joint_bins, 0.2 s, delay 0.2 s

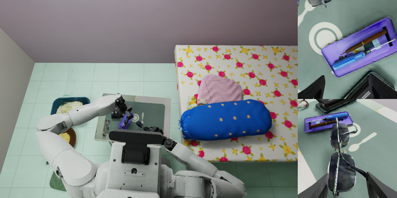R joints 6 -51 50 117 -28 -12 -4, 342 -46 60, 55 68 -49, 78 -63 0, 52. L joints 51 51 -81 -103 -17 3 72, 456 146 81, -13 -14 -98, -67 74 -2, 60. Camera 34 -45 1362, 40 2 -92, 7 -100 1

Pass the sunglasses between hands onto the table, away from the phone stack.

129 130 130 122 132 135 129 128 124 136 131 124 117 100 129 169
